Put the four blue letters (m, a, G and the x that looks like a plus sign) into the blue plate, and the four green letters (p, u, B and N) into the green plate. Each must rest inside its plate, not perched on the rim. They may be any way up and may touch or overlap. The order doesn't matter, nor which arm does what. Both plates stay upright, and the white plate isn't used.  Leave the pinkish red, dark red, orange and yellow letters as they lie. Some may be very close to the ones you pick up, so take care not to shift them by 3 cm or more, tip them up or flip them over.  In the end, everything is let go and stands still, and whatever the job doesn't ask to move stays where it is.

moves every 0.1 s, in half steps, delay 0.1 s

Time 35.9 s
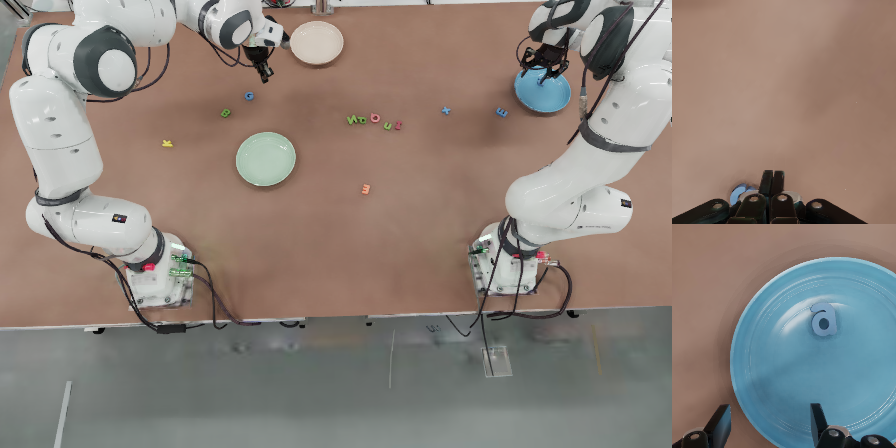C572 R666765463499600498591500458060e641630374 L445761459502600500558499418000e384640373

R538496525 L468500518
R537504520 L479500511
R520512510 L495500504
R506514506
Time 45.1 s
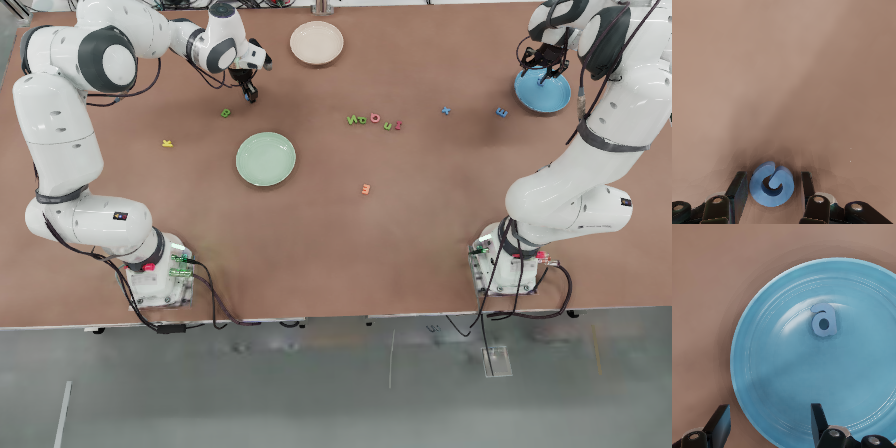C572 R671764466499600498591500458060e641630374 L423782459501600501559501419035e379644378

L499504497498500499469
L501504498500500500469
L500502500500500500469
hold
L500496500
L500488500
L500456500
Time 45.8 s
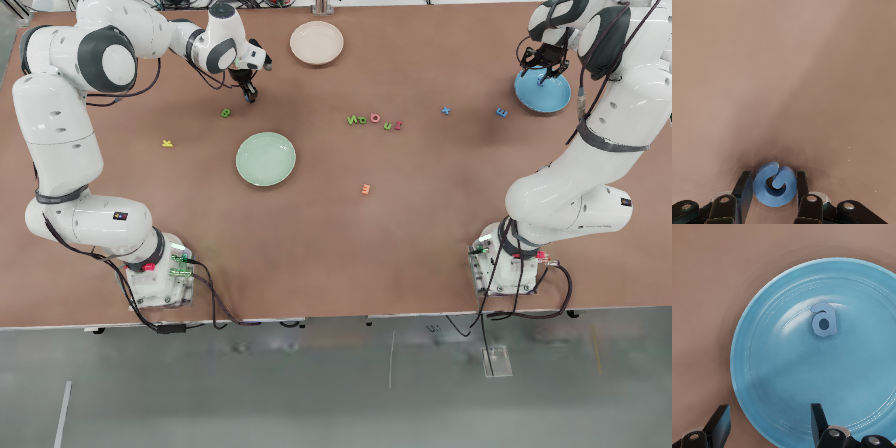C572 R671764466499600498591500458060e641630374 L423782459501600501559501419032e379643377

L499424497
R492500493 L509398493
R483500485500502500500 L518384485
R458504461500508500500 L551408473494502499490
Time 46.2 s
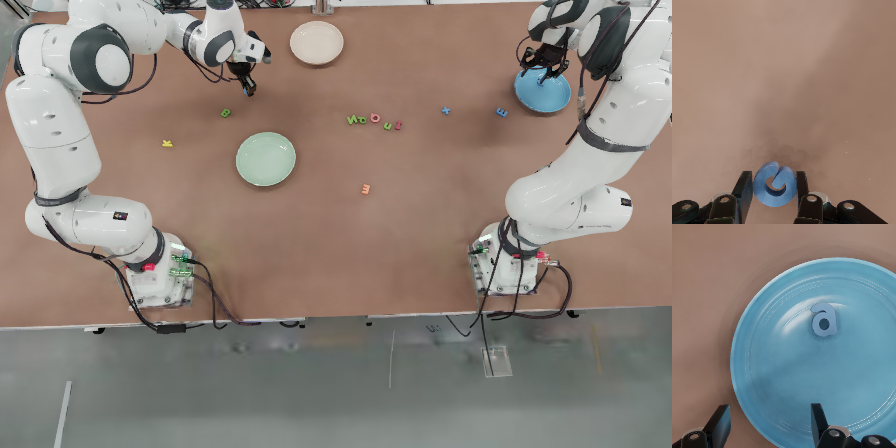C572 R671764466499600498591500459060e640630374 L424770461499600504558503419032e379639373

R433506436502512501500 L583438463492504498490
R406512411503518499500 L627478453492506498490
R389514394505520499500 L660504447492506498490
R395514395505520499500 L684516447492508498490
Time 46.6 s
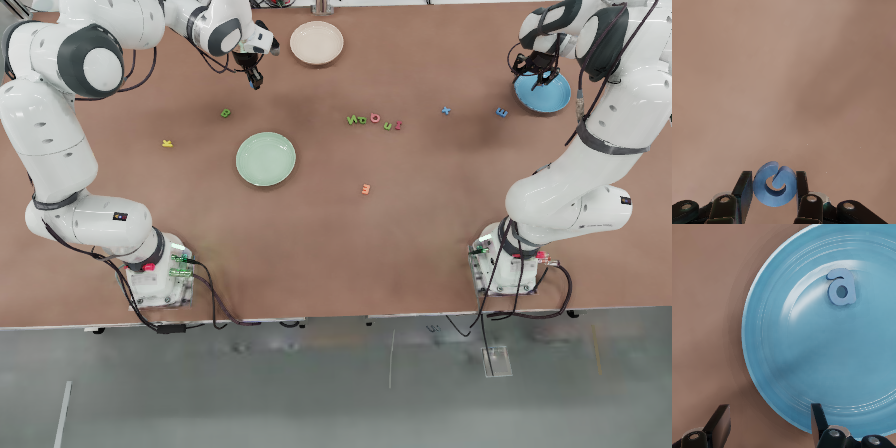C572 R661768459498600497588500453060e637628372 L437761455500600503556503417032e383636369

R409512403505518499500 L696518454494508499490
R443504428505514499500 L698526463494510499490
R470496454505510499500 L695532470496510500490
R489490475505506499500 L687548477495510501490
